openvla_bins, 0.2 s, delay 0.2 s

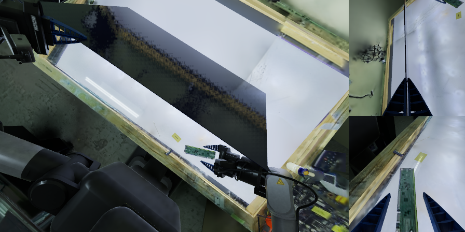R 135 171 673, -74 -13 66, 17 -99 0, 62. L -252 -213 413, 87 -1 49, -37 64 68, 3. Camera 714, -11 -2 -99

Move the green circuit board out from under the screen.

126 128 131 128 128 128 158 128 128 128 128 128 128 0
